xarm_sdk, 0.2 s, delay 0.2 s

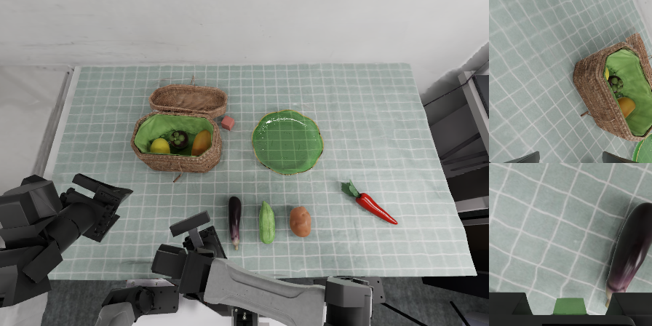R 114 89 58, 30 6 -95, 35 -94 5, 25. L 243 290 210, 57 6 -82, 70 -55 45, 74. Camera 149 0 755, 33 -1 -94, -4 -100 0
right.set_servo_cartesian([113.8, 89.1, 57.7, 176.9, -17.6, 21.3])
right.set_gripper_position(288)
left.set_servo_cartesian([243.3, 290.2, 210.2, 151.3, -20.8, 63.0])
left.set_gripper_position(850)

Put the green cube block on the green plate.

right.set_servo_cartesian([114.5, 95.5, 79.0, 179.4, -19.6, 21.1])
right.set_gripper_position(0)
left.set_servo_cartesian([243.4, 290.1, 210.4, 151.2, -20.8, 63.0])
